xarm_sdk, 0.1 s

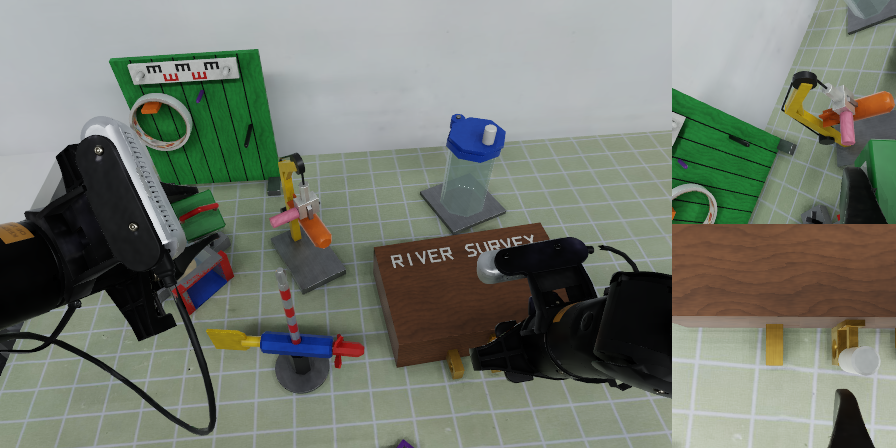R 255 -143 113, 42 5 -90, 15 -99 1, 37. L 288 167 294, 72 -47 -52, -69 -37 -62, 34. Camera 18 34 588, 66 3 -75, -1 -100 -5
right.set_servo_cartesian([254.7, -142.9, 112.9, 179.4, -25.2, 8.7])
right.set_gripper_position(318)
left.set_servo_cartesian([288.0, 167.0, 294.5, -129.7, -35.7, -97.1])
left.set_gripper_position(287)

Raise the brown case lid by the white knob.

right.set_servo_cartesian([257.5, -143.8, 107.5, 179.3, -25.2, 8.5])
right.set_gripper_position(326)
left.set_servo_cartesian([288.0, 166.9, 294.4, -129.8, -35.7, -97.1])
left.set_gripper_position(0)
